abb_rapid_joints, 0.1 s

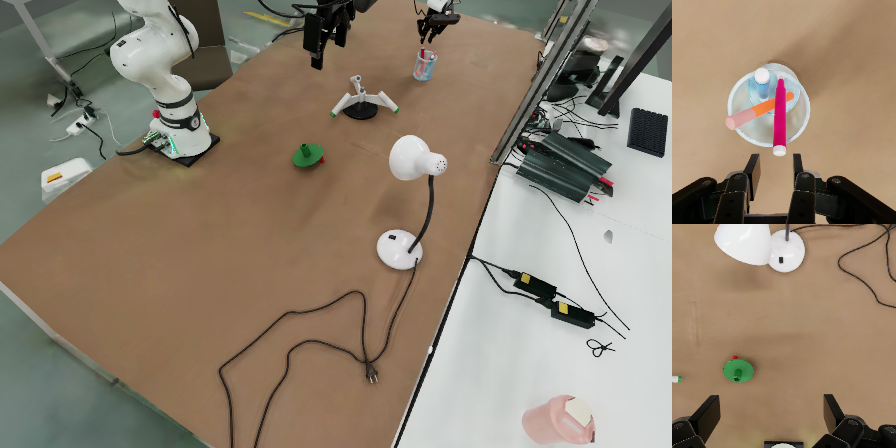R joints -3 3 -2 -80 3 81 -4, 548 -560 517, -3 5 -100, 0 -100 -5, 88. L joints -2 14 -15 -121 13 124 24, 513 412 152, -13 14 -98, -74 -67 1, 32. Camera 862 -1159 882, -23 54 -81, 88 48 7
T_ROB_R: MoveAbsJ [-2.6,3.5,-1.8,-79.8,2.8,80.5,-3.6], vmax, fine, tool0;
T_ROB_R: g_MoveTo 87.8;
T_ROB_L: MoveAbsJ [-1.9,13.9,-15.5,-121.1,12.8,123.8,24.3], vmax, fine, tool0;
T_ROB_L: g_MoveTo 32.1;

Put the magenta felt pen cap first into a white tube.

T_ROB_L: MoveAbsJ [-1.9,14.0,-15.4,-121.1,13.1,124.0,24.1], vmax, fine, tool0;
T_ROB_L: g_MoveTo 32.0;
